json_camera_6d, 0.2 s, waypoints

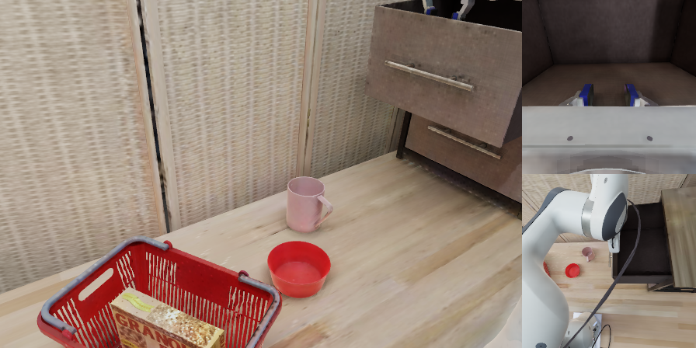R 345 -286 771, 0 86 51, 54 43 -72, 43. Camera 566, 1 -86 -51
{"arm": {"position": [0.345, -0.286, 0.771], "rotation": [0.841, -0.271, 0.468, 0.540, 0.428, -0.724], "gripper": 0.043}}

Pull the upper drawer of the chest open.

{"arm": {"position": [0.344, -0.309, 0.756], "rotation": [0.842, -0.272, 0.467, 0.540, 0.429, -0.724], "gripper": 0.042}}
